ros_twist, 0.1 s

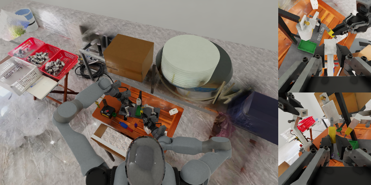R 506 22 167, 84 54 -12, 43 -77 -47, 14. L 535 95 240, -11 -64 -76, -96 -11 24, 24. Camera -110 4 1338, 57 3 -82, 3 -100 -2

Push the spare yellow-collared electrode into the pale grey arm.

right_twist: {linear: {x: -0.003, y: 0.001, z: -0.003}, angular: {x: -1.76, y: -1.06, z: 0.24}}
right_gripper: {position: 0.000}
left_twist: {linear: {x: 0.000, y: 0.000, z: 0.000}, angular: {x: 0.00, y: 0.00, z: 0.00}}
left_gripper: {position: 0.000}
